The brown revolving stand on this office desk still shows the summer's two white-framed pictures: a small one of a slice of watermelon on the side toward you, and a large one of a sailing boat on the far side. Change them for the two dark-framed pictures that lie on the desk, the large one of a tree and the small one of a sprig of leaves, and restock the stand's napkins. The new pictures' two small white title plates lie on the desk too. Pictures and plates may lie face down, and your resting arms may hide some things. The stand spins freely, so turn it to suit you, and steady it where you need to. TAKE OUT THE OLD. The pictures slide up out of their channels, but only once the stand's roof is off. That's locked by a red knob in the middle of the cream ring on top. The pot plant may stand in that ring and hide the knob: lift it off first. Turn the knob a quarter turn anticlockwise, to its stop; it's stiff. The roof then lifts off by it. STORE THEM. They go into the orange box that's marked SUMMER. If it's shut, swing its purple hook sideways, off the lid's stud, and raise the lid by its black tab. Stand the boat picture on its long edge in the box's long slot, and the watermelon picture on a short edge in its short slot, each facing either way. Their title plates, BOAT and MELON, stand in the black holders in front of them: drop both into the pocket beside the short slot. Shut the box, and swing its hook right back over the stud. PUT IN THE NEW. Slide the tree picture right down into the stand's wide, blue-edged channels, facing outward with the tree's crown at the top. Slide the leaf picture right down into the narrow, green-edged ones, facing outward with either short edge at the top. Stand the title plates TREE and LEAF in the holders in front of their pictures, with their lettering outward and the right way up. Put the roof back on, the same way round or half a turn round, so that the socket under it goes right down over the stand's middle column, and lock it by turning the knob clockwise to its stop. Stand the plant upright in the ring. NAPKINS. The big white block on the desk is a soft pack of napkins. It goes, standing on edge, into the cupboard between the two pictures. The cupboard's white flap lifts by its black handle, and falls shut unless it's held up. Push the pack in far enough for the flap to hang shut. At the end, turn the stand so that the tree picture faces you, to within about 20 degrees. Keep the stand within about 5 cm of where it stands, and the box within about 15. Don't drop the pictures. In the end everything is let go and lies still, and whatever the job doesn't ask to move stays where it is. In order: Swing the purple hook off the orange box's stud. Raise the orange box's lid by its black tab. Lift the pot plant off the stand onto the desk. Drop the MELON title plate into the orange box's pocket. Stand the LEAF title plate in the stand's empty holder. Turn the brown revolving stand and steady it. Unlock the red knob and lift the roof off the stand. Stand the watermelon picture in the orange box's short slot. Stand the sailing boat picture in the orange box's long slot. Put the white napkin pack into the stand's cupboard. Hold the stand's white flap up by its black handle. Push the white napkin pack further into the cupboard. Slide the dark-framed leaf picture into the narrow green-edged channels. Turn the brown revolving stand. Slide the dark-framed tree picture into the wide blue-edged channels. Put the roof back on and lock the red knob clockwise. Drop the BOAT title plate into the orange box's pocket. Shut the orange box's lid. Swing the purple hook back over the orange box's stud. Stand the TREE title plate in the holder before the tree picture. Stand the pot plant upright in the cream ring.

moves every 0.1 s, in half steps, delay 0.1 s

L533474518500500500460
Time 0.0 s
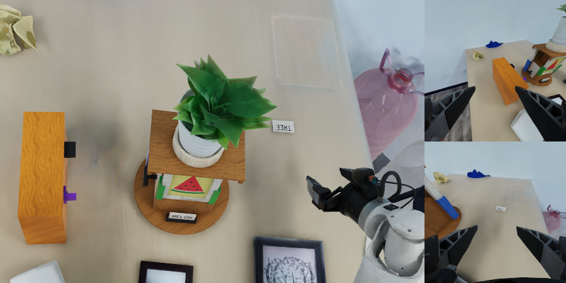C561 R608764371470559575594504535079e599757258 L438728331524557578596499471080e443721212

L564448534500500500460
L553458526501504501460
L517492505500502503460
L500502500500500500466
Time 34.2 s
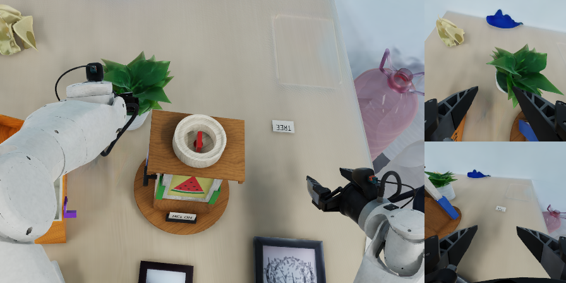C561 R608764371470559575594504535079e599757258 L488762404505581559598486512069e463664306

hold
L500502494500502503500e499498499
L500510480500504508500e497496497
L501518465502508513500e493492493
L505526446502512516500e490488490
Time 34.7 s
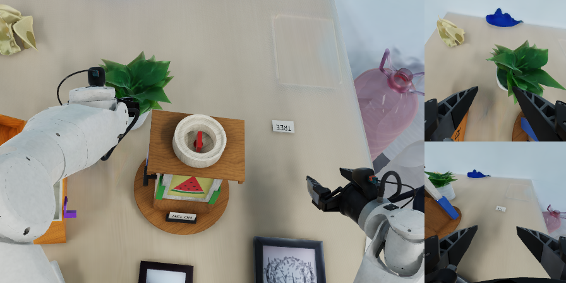C561 R608764371470559575594504535079e599757258 L488763402503581559599488510069e463664305

L509528431500514517500e487486487
L517526416502518518500e484484485
L527520406505520515500e481482482
L535516398504522513500e483482480
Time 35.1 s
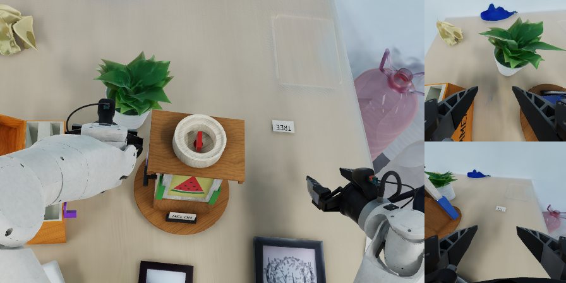C561 R608764371470559575594504535079e599757258 L490768387499579561600503498069e460661302

L542508393506522508500e483482480
L548502393507522504500e483484480
L551494396506520500500e484486482
L548490404504518496500e486486483
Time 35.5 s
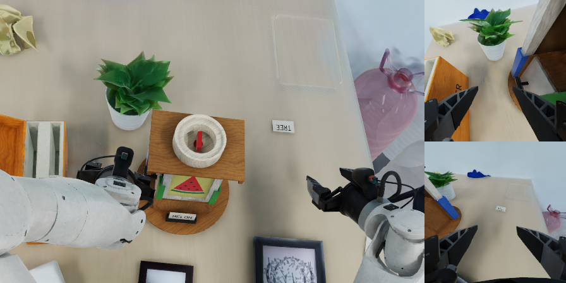C561 R608764371470559575594504535079e599757258 L499770366505576565598509482069e456658299

L544486420504514496500e488488486
L531488439504510496500e491492489
L521492461501506496500e496494493
L504496484e497496497
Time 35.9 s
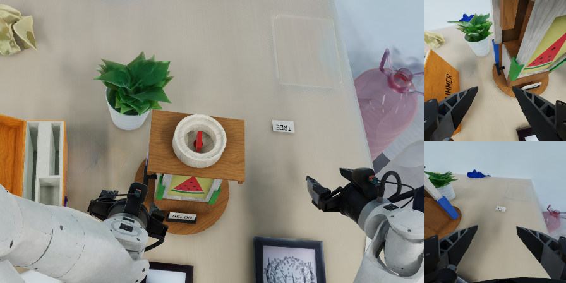C561 R608764371470559575594504535079e599757258 L507767351513574566596507473069e454656296

hold
hold
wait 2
L507504507503498500500e510508513
L531516519507492501500e533530540
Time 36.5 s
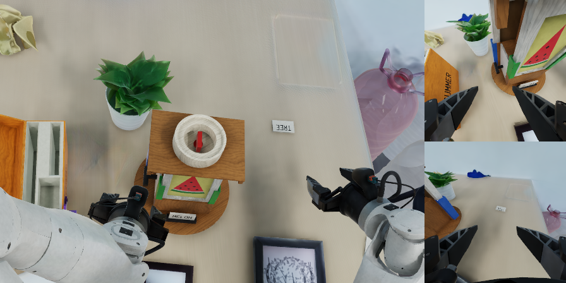C561 R608764371470559575594504535079e599757258 L507767350513573567596506474069e455657297

L567534523510484501500e563562570
L603550508508478494500e585592582
L624560481501476487500e592606572
L618556458493476485500e581600551
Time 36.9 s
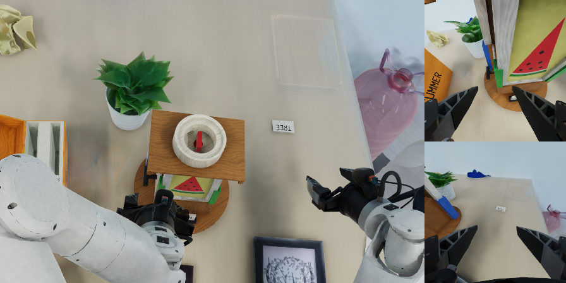C561 R608764371470559575594504535079e599757258 L520773354504568573599507488069e466668308

L584540459493484487500e554570527
L541518478497494494500e524532509
L511506494
L504500501
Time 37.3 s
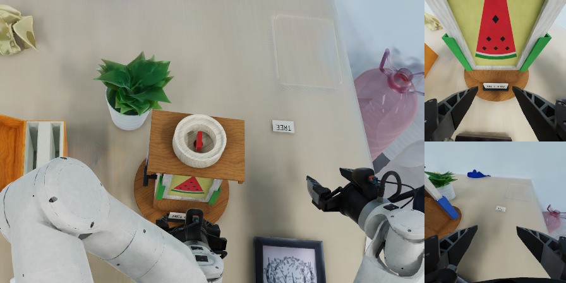C561 R608764371470559575594504535079e599757258 L533780348501571571600500498069e477681314

L504500501
L504498501
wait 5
L499504504
L500510508
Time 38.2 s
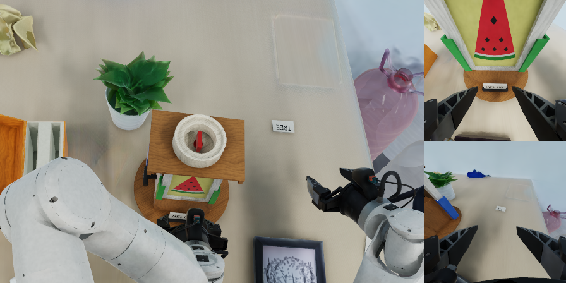C561 R608764371470559575594504535079e599757258 L534780348501571571600500498069e477681314

L500512508
L500512506e530476504
L499510504e535470506
L497502511
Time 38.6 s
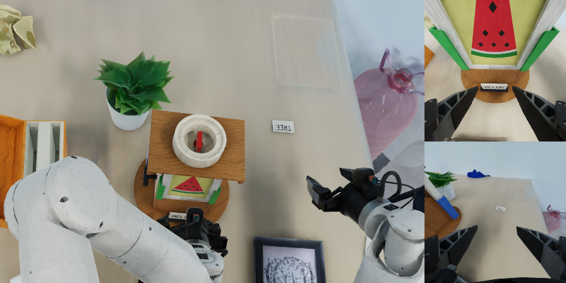C561 R608764371470559575594504535079e599757258 L534782349502571570600500498069e479680315

L496504507
L499506504
L499510504e523484502
L499510504e526482502
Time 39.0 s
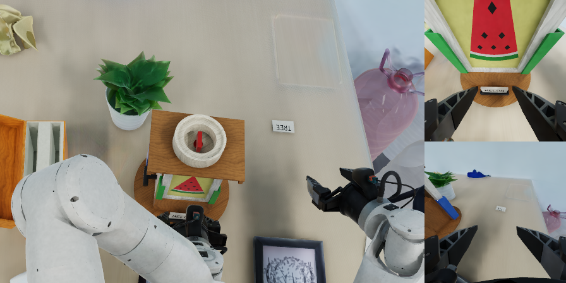C561 R608764371470559575594504535079e599757258 L534783351501571571600500498069e482678315

L497504509
L496506507
L497508506
L499508504e517490500
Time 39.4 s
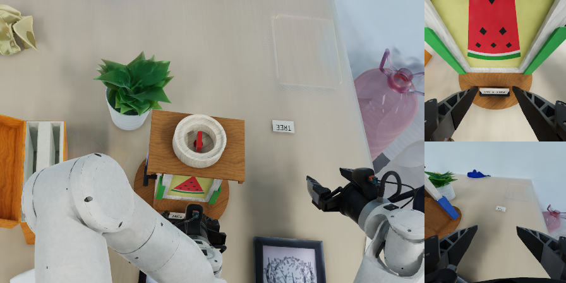C561 R608764371470559575594504535079e599757258 L534784352501570571600500498069e485677315

L499508504e521488501
L499504507
L496502504
hold
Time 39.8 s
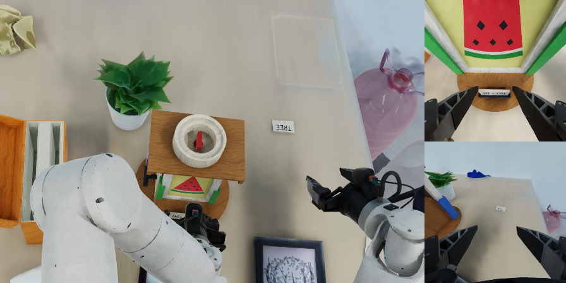C561 R608764371470559575594504535079e599757258 L534785353501570571600500498069e488676316

hold
hold
L499502499499500499460
L500502500499500499460
L499500501500500500460
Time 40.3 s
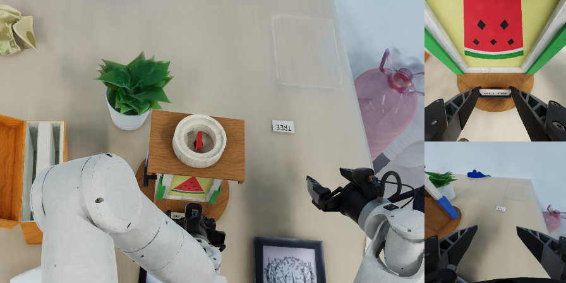C561 R608764371470559575594504535079e599757258 L534785353502571571600500498056e488676316

L500500500500500500460
L500500500500500500460
hold
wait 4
L500470494
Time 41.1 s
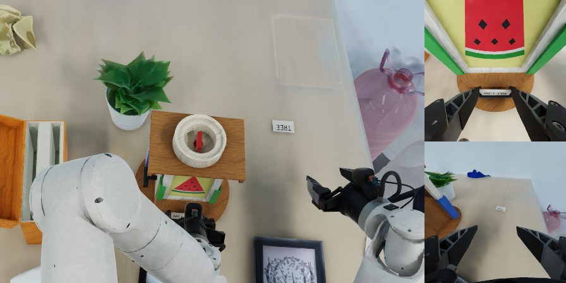C561 R608764371470559575594504535079e599757258 L534785353502571571600500498055e487675315

L498442490
L487424482497512500490
L471420481494522503490
L455434489494530506490e431410453
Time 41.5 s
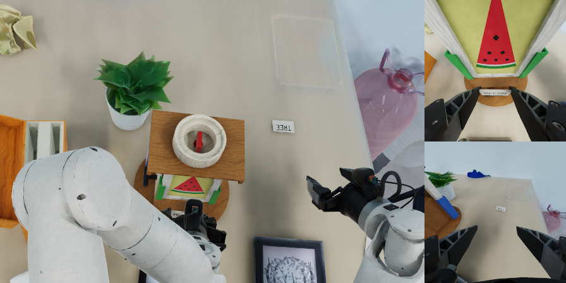C561 R608764371470559575594504535079e599757258 L532775350505572569600501492056e482666312

L449448498494534506490
L441456501493534507490
L442456502492534506490
L442456502492534506490
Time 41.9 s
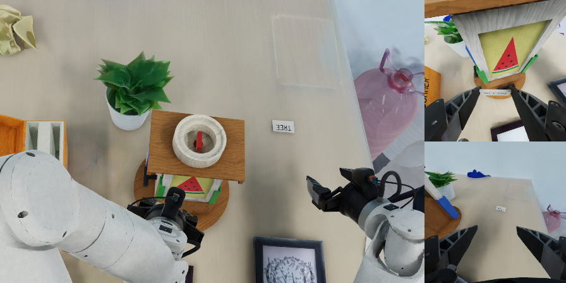C561 R608764371470559575594504535079e599757258 L523765348519577561594503466055e468650301

L441454504494534506490
L441454504494532506490
L441456504493532507490
L441454507493534507490
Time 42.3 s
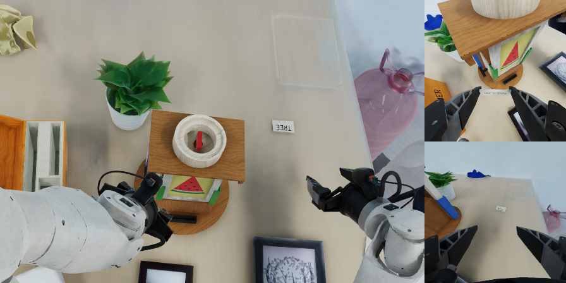C561 R608764371470559575594504535079e599757258 L513757347531582549581504442055e458640287

L438454507494532506490
L438456507494532506490
L439460505493534507490
L451472508496524507490
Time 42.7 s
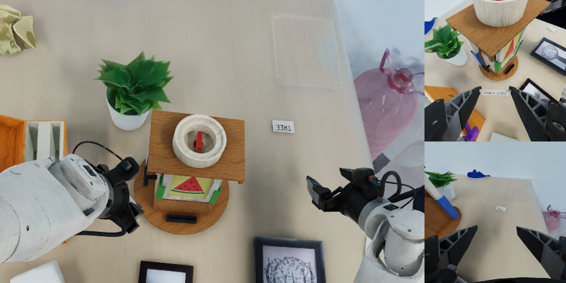C561 R608764371470559575594504535079e599757258 L503750347538585536565502424055e455635277

L461484509499516504490
L469490501497516503490
L470490502497516503490
L477492503497510503490
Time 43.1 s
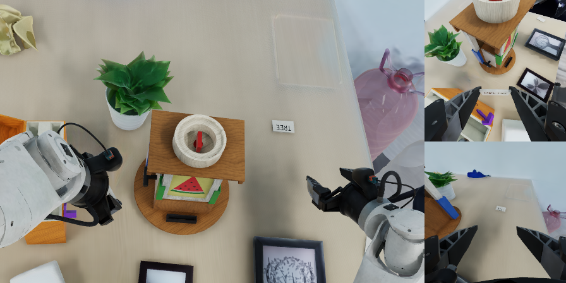C561 R608764371470559575594504535079e599757258 L495746347540588527552502415055e455634275

L477496503497510503490
L473502499497514506490
L468504502497514506490
L470502502497516503490
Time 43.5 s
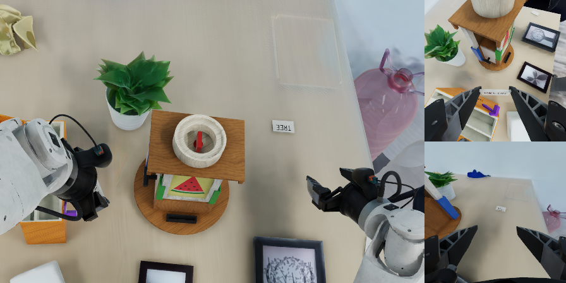C561 R608764371470559575594504535079e599757258 L490745347540589521544502410055e455634275

L473502502497514503490
L473506502499512504490
L473510502499512504490
L472512500497512506490
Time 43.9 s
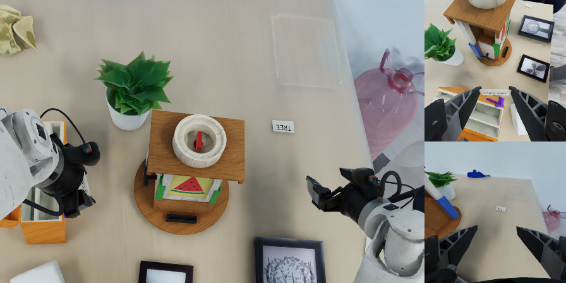C561 R608764371470559575594504535079e599757258 L484745348540590515533501406055e455635277

L472512500497512506490
L477510500499510504490
L479510502499508504490
L483508500497508503490
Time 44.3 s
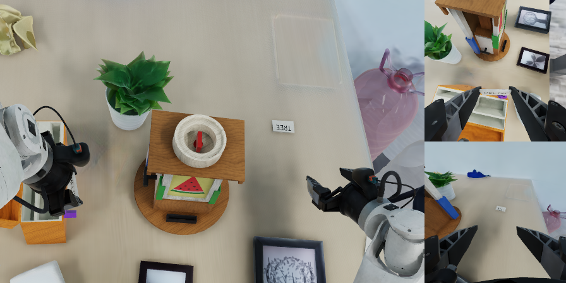C561 R608764371470559575594504535079e599757258 L479748348538592511525501403055e455637280

L484506499499506501490
L484508499499506501490
L486508500499506501490
L486508500500506503490
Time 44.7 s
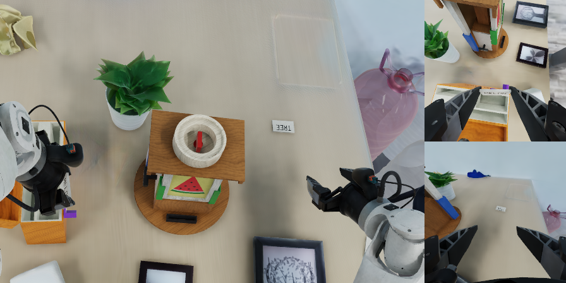C561 R608764371470559575594504535079e599757258 L476749348537592509521501402055e455638281

L487506499500506503490
L490504499
L490504499499504501490
L490506499
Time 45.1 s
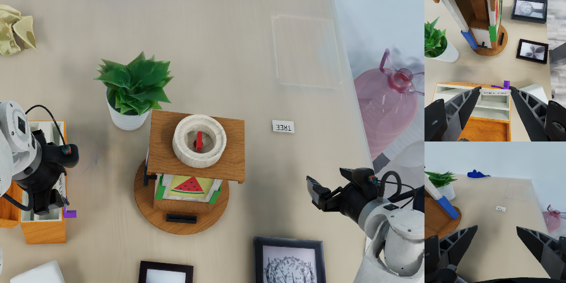C561 R608764371470559575594504535079e599757258 L473750348536593507517501402055e455639282

L490506499499504501490
L490504499499506501490
L492504500
L492504500499504501490
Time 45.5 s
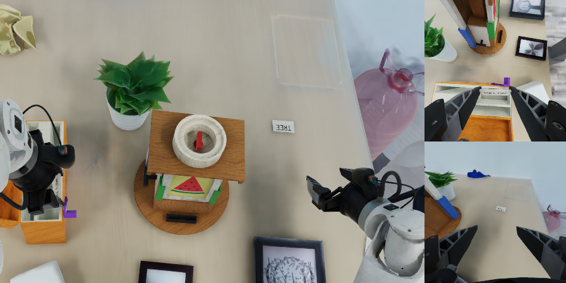C561 R608764371470559575594504535079e599757258 L472751348536593506514501401056e455640283

L490506499
L492506500499504501490
L491504497
L490504499499504501490
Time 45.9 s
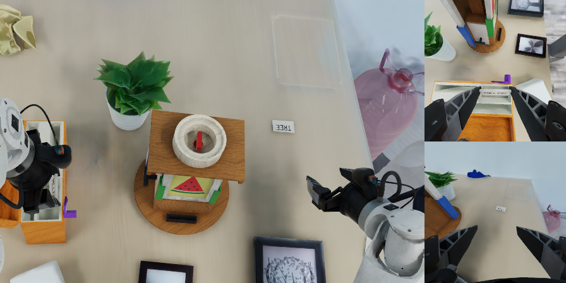C561 R608764371470559575594504535079e599757258 L470752348535593505512500401056e455641284

L493504499
L497502500
hold
hold
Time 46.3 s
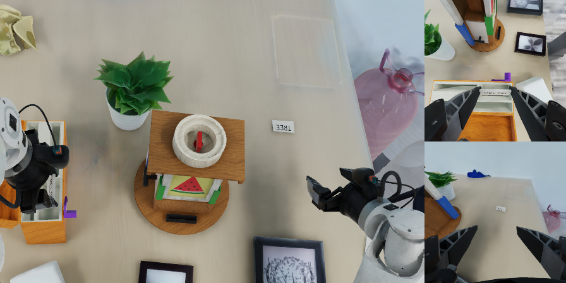C561 R608764371470559575594504535079e599757258 L469752348535594504511500401056e455641285

hold
L499508499
L499516499
L500518500
L500516500
L500514500
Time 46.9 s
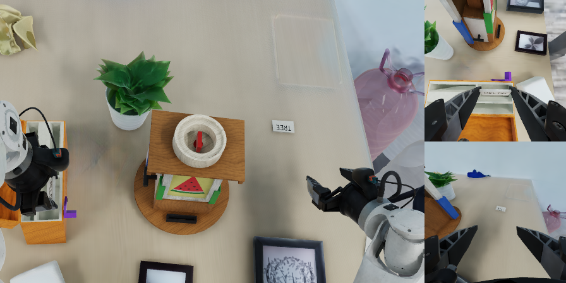C561 R608764371470559575594504535079e599757258 L469755348535594503511500401056e455642286

L500512500
L500510500
L500510500
L500510503
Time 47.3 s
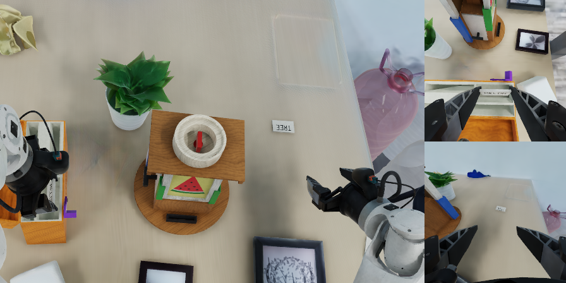C561 R608764371470559575594504535079e599757258 L469757348535594503511500401056e455643287

L500508503
L500508500
L500508500
L500510500
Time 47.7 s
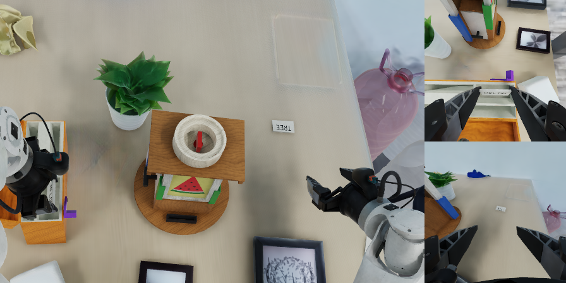C561 R608764371470559575594504535079e599757258 L469758348535594503511500401056e455644288

L500510500
L500510500
L501508501
L501508501
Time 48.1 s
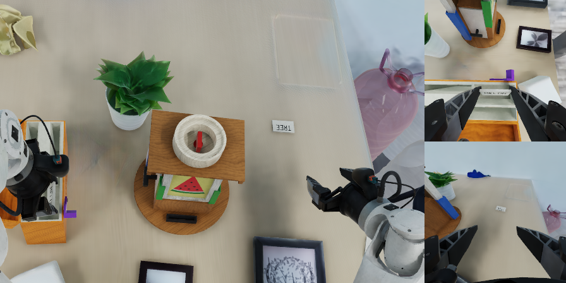C561 R608764371470559575594504535079e599757258 L469761348535594503510500401056e454645289

L501508501
L500506500
hold
hold
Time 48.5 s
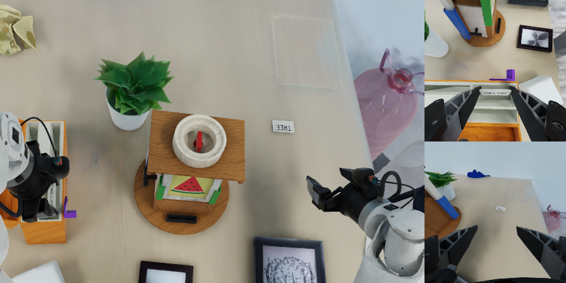C561 R608764371470559575594504535079e599757258 L469762348535594503510500401056e454646289

hold
L499500501501502501514
L500500500501502501511
L500500500500500500510
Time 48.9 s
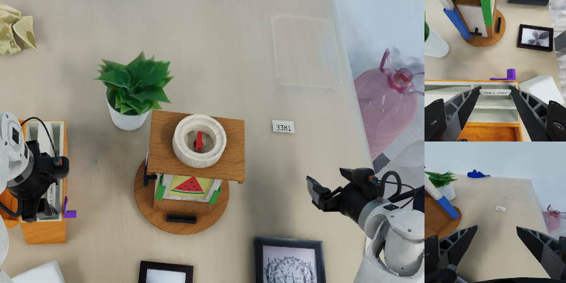C561 R608764371470559575594504535079e599757258 L469762348534594504510500400061e454646289

hold
hold
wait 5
L490472499
L480444498
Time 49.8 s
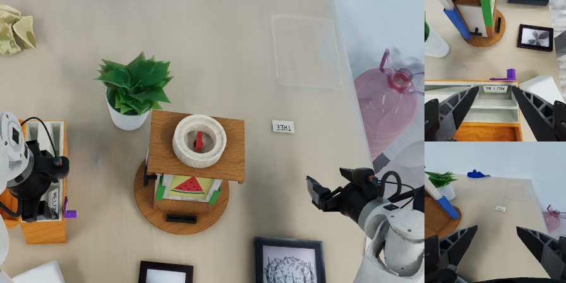C561 R608764371470559575594504535079e599757258 L468761348534594503510500400066e454646289

L486456503
L494484506
hold
hold
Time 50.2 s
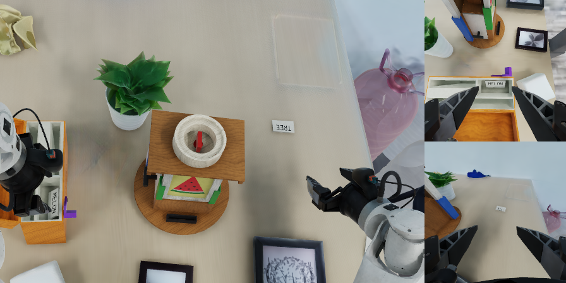C561 R608764371470559575594504535079e599757258 L466755348534594503510500400066e454643286

hold
R504502499500502500472
R507506498500504500472
R508508497500504500483
R506508494
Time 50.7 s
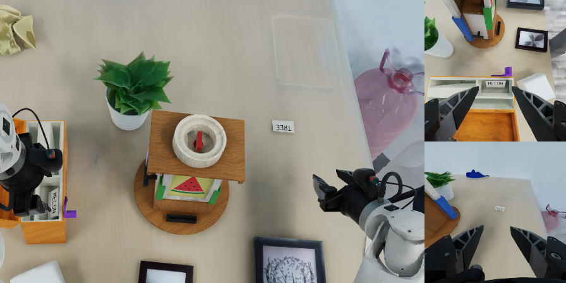C561 R609764371471559575594503533053e598757257 L466755348534594504510500400066e454643286

R504506496e484500502
R501504499e485500505
R497498503
hold
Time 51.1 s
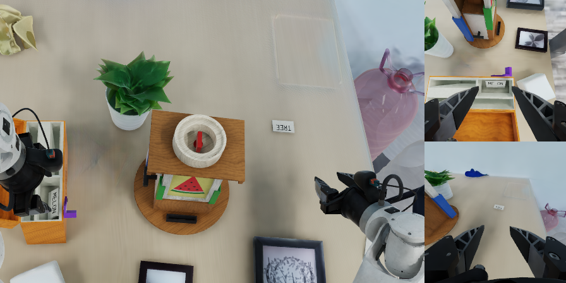C561 R610765370472559575594503533052e596757257 L466755348534594504510500400066e454643286

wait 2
R506506497499504501500e496500496
R525522488499514501500e493500479
R552544475497524500500e489500459
R576566453494532500500e485500441
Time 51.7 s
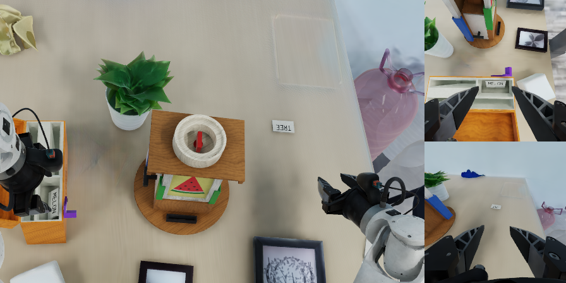C561 R614767370477559577596504526052e595757255 L466755348534594504510500400066e454643286

R592578436492540500500e480496431
R599584418490544499500e480492425
R599580406489544497500e480488425
R590574401486540497500e483486434
